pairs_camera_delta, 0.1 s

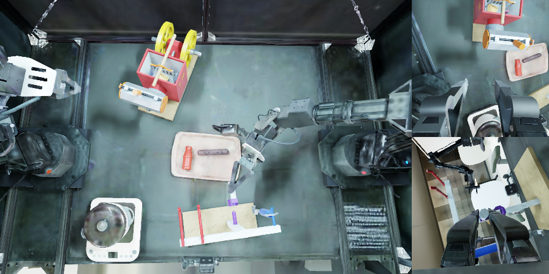R 66 132 661, -59 81 -2, 22 19 96, 13. L -288 -103 540, 25 9 96, 94 21 -27, 33. Camera 850, 4 -22 -97

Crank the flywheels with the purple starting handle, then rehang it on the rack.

R: position x=-1 y=-8 z=+3 rotation rx=+0.4 ry=+2.3 rz=+1.8 grip=-13 | L: position x=+0 y=+0 z=+0 rotation rx=+0.0 ry=+0.1 rz=+0.0 grip=+1
